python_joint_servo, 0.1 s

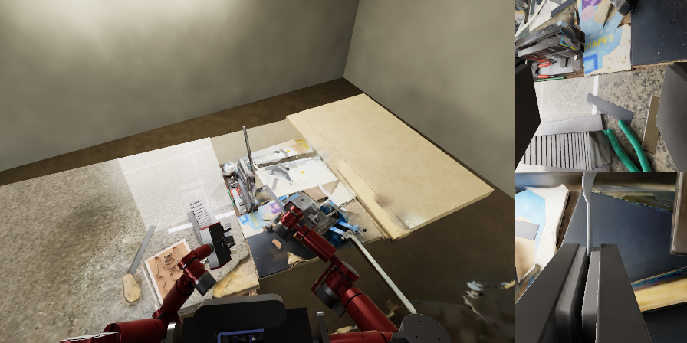R joints 158 -109 43 40 12 -92 -83, 583 -250 142, 41 -20 -89, -78 -59 -22, 2. L joints -108 -115 153 -114 21 101 30, 454 73 268, 64 -39 -66, -77 -23 -60, 50. Camera -94 -40 1230, 68 -2 -73, -7 -100 -4
right.servo_j([2.766, -1.900, 0.758, 0.697, 0.207, -1.607, -1.448])
right.gripper.move(0.002)
left.servo_j([-1.891, -2.010, 2.662, -1.987, 0.362, 1.771, 0.520])
left.gripper.move(0.050)

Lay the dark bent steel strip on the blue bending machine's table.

right.servo_j([2.780, -1.869, 0.837, 0.654, 0.196, -1.642, -1.622])
right.gripper.move(0.000)
